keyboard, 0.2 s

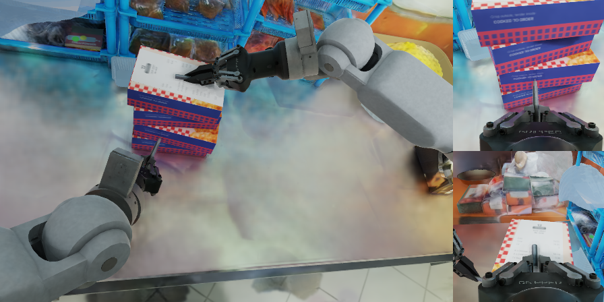R 61 499 428, -87 49 -1, -2 -1 100, 9. L 9 619 304, 22 66 72, 96 0 -29, 7. Camera 714, 23 85 47, 96 -27 0

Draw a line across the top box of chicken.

R> x9 L> a15 f7 w6 x7
